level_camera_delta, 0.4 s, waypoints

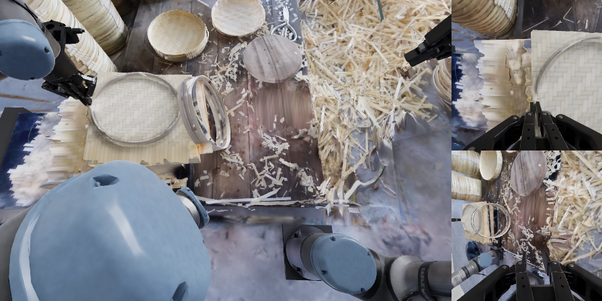R 446 404 382, -60 80 -6, 79 60 8, 31. L -407 505 339, -7 100 -5, 99 7 10, 7. Camera 821, -2 94 34, 100 2 0

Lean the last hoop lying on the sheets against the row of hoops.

R500500500500500500501 L511531500500500500493
